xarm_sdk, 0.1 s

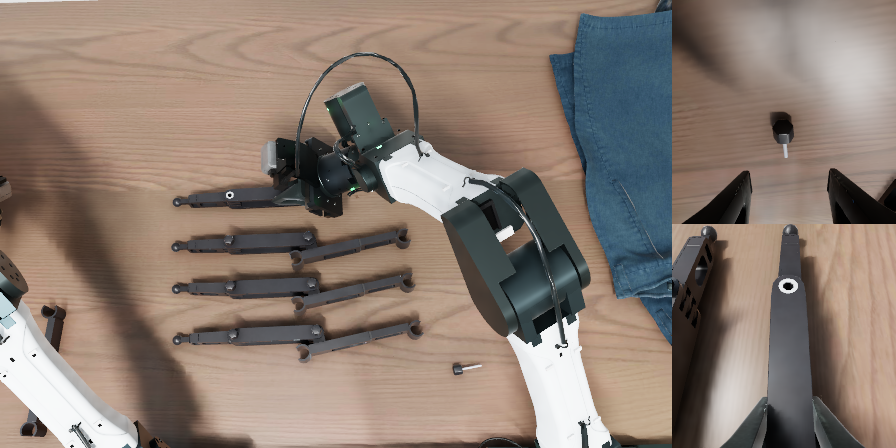R 395 113 30, -2 81 -59, 100 3 0, 19. L 296 534 54, -41 4 -91, -14 -99 2, 38. Camera 30 19 907, 34 1 -94, -2 -100 -2
right.set_servo_cartesian([394.7, 112.6, 30.0, -179.8, -54.1, 91.4])
right.set_gripper_position(180)
left.set_servo_cartesian([296.0, 533.6, 54.5, 178.9, 24.6, -8.7])
left.set_gripper_position(358)

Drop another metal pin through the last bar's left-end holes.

right.set_servo_cartesian([394.7, 112.6, 30.1, -179.6, -54.1, 91.2])
right.set_gripper_position(107)
left.set_servo_cartesian([294.4, 534.0, 49.3, 178.8, 24.5, -7.9])
left.set_gripper_position(351)
